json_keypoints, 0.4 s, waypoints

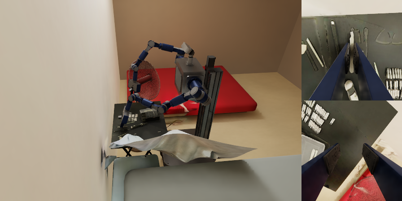R 494 -215 108, 14 13 -98, 55 -84 -4, 46. L 610 128 32, 33 2 -94, -5 -100 -4, 8. Camera 490 1561 1277, -8 -82 -56, -99 10 0
{"right": {"points": [477.2, -231.1, 225.3, 475.6, -187.3, 108.8, 511.8, -242.8, 106.3]}, "left": {"points": [570.8, 125.6, 145.7, 609.6, 113.5, 31.9, 611.1, 141.6, 32.9]}}

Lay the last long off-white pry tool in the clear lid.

{"right": {"points": [477.1, -231.1, 225.4, 475.6, -187.4, 108.9, 511.6, -242.7, 106.4]}, "left": {"points": [476.2, 23.2, 189.6, 486.2, 11.5, 70.2, 485.4, 31.5, 69.8]}}
